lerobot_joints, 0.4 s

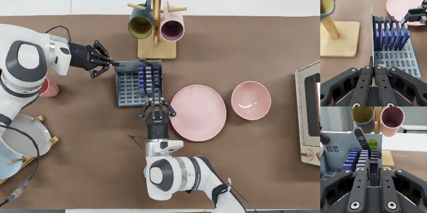R joints 55 22 -8 -122 -122 120 151, 572 10 112, 99 4 -10, 4 -100 2, 17. L joints -1 29 -12 -91 -52 116 108, 680 157 129, 0 -77 -64, -100 -1 0, 3. Camera 439 -1 854, 12 0 -99, -1 -100 0
{"right_j1.pos": 55.3, "right_j2.pos": 21.8, "right_j3.pos": -8.0, "right_j4.pos": -122.2, "right_j5.pos": -121.5, "right_j6.pos": 120.5, "right_j7.pos": 150.5, "right_grip.pos": 20, "left_j1.pos": -1.2, "left_j2.pos": 29.4, "left_j3.pos": -12.2, "left_j4.pos": -91.4, "left_j5.pos": -51.6, "left_j6.pos": 116.5, "left_j7.pos": 108.1, "left_grip.pos": 4}

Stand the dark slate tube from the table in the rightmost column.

{"right_j1.pos": 54.6, "right_j2.pos": 22.1, "right_j3.pos": -8.0, "right_j4.pos": -121.7, "right_j5.pos": -122.2, "right_j6.pos": 121.0, "right_j7.pos": 150.5, "right_grip.pos": 0, "left_j1.pos": -1.2, "left_j2.pos": 29.9, "left_j3.pos": -11.9, "left_j4.pos": -90.7, "left_j5.pos": -51.1, "left_j6.pos": 116.1, "left_j7.pos": 107.5, "left_grip.pos": 0}
